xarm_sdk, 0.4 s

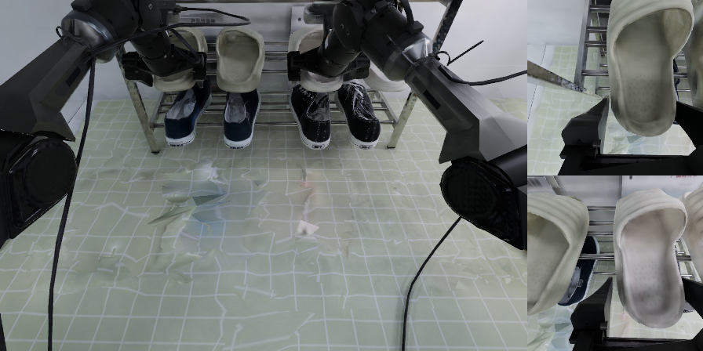R 561 -95 226, 66 3 -75, 5 -100 0, 100. L 557 206 223, 58 1 -81, 2 -100 0, 100. Camera 9 26 518, 68 0 -73, 0 -100 0
right.set_servo_cartesian([561.2, -95.2, 226.4, 179.9, -41.4, 3.0])
right.set_gripper_position(842)
left.set_servo_cartesian([557.2, 205.7, 222.7, -179.8, -35.4, 0.8])
left.set_gripper_position(845)

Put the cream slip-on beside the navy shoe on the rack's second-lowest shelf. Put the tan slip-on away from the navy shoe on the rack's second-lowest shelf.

right.set_servo_cartesian([541.1, -97.3, 243.6, 179.7, -40.8, 3.0])
right.set_gripper_position(850)
left.set_servo_cartesian([540.2, 205.9, 239.9, -179.6, -35.0, 0.7])
left.set_gripper_position(847)
